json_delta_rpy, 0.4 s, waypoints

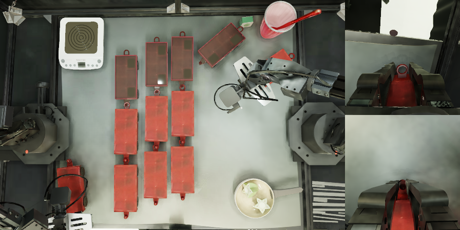R 152 -226 43, 0 1 -100, 82 57 1, 8. L -276 337 36, -2 15 -99, -14 98 15, 21. Camera 2 -6 850, 7 3 -100, 0 -100 -3

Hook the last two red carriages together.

{"right": {"position": {"x": -0.2, "y": 0.1, "z": 0.0}, "rotation": {"roll": -0.1, "pitch": 0.0, "yaw": 0.0}, "grip": 0.00}, "left": {"position": {"x": 22.4, "y": -26.1, "z": 58.6}, "rotation": {"roll": -0.2, "pitch": 0.1, "yaw": -11.9}, "grip": 0.00}}
